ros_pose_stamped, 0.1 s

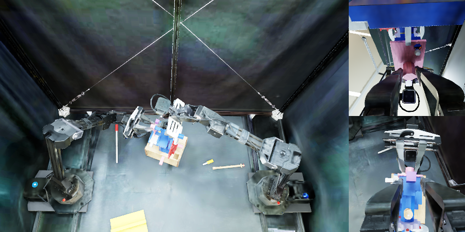R 223 53 321, 20 67 -72, 97 -26 2, 24. L 234 88 252, -34 -90 27, 94 -35 0, 17. Camera -214 21 1231, 45 -3 -89, 0 -100 3
right_pose: {position: {x: 0.2225, y: 0.0527, z: 0.3209}, orientation: {x: -0.732, y: -0.568, z: -0.305, w: 0.219}}
right_gripper: {position: 0.0245}
left_pose: {position: {x: 0.2337, y: 0.0876, z: 0.2517}, orientation: {x: 0.498, y: 0.343, z: -0.655, w: 0.454}}
left_gripper: {position: 0.0173}

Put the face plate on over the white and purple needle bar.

right_pose: {position: {x: 0.2316, y: 0.0490, z: 0.3219}, orientation: {x: -0.734, y: -0.567, z: -0.307, w: 0.214}}
right_gripper: {position: 0.0261}
left_pose: {position: {x: 0.2394, y: 0.0909, z: 0.2534}, orientation: {x: 0.499, y: 0.343, z: -0.651, w: 0.457}}
left_gripper: {position: 0.0301}
